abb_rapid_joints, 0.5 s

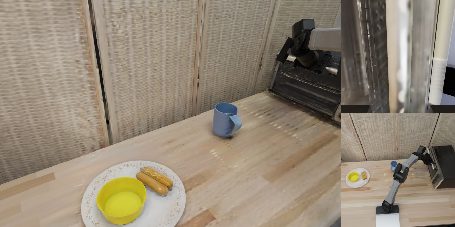R joints -38 131 118 -28 42 -58, 353 -459 201, 2 -87 -50, 0 -50 87, 17. Camera -2 468 497, 71 -48 -52, -55 -84 2
MoveAbsJ [-38.3,131.3,117.6,-28.1,41.8,-58.5], vmax, fine, tool0;
g_MoveTo 17.1;

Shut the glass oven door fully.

MoveAbsJ [-38.1,130.5,116.5,-28.2,44.1,-59.0], vmax, fine, tool0;
g_MoveTo 11.3;
